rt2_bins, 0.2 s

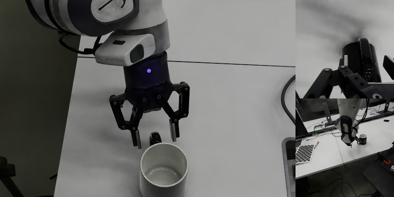R 489 36 62, -2 -58 -82, 100 -6 1, 61. Camera 368 -336 806, 15 52 -84, 96 -27 0

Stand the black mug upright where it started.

0 128 128 148 127 128 128 18
